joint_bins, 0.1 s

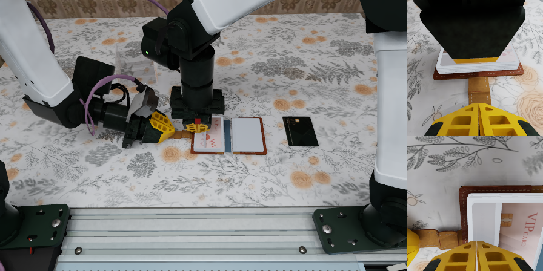R joints 50 114 75 -49 1 56, 214 -10 24, 3 3 -100, -3 -100 -3, 0. L joints -28 114 25 43 59 45, 216 53 13, -3 -93 -37, -100 5 -4, 0. Camera -161 -33 457, 63 2 -77, 0 -100 -2

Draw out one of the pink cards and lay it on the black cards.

127 126 125 129 128 127 0 128 128 128 128 128 128 0
